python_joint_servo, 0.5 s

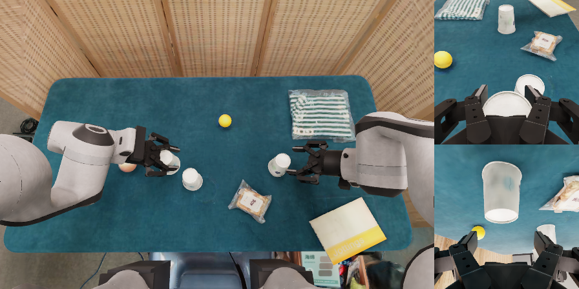R joints 5 1 -32 -153 66 123 -12, 392 -285 129, 29 70 -65, -92 40 2, 72. L joints -24 3 24 -150 -71 123 102, 401 97 138, 1 -78 -63, -100 0 -2, 50. Camera 161 -41 851, 37 0 -93, -1 -100 -1
right.servo_j([0.094, 0.015, -0.564, -2.669, 1.145, 2.152, -0.201])
right.gripper.move(0.072)
left.servo_j([-0.418, 0.049, 0.418, -2.611, -1.242, 2.151, 1.786])
left.gripper.move(0.050)

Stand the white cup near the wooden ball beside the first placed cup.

right.servo_j([0.098, 0.065, -0.559, -2.637, 1.181, 2.129, -0.247])
left.servo_j([-0.455, 0.417, 0.301, -2.284, -1.399, 2.140, 1.786])
